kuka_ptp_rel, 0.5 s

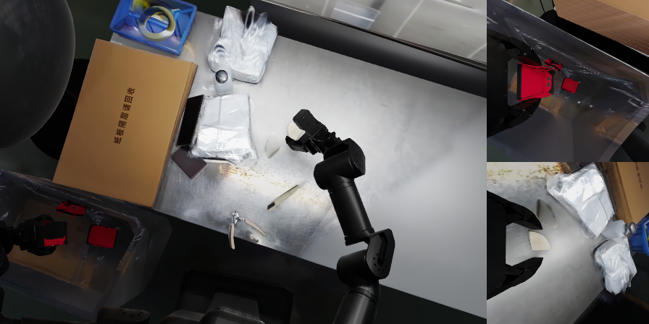R joints -65 -17 62 -53 -22 45 43, 646 -87 30, 29 45 -84, 84 -54 1, 67. L joints -8 110 -70 -88 28 -15 -30, 163 628 -5, 3 -9 -100, -94 -34 1, 76. Camera 315 15 1502, 13 3 -99, 19 -98 -1

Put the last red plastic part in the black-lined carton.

R: PTP_REL {A1 0.17, A2 0.13, A3 0.02, A4 0.26, A5 0.07, A6 -0.33, A7 -0.18}
R: GRIP(66.4)
L: PTP_REL {A1 0.02, A2 0.08, A3 0.01, A4 0.09, A5 0.08, A6 -0.07, A7 -0.05}
L: GRIP(94.4)
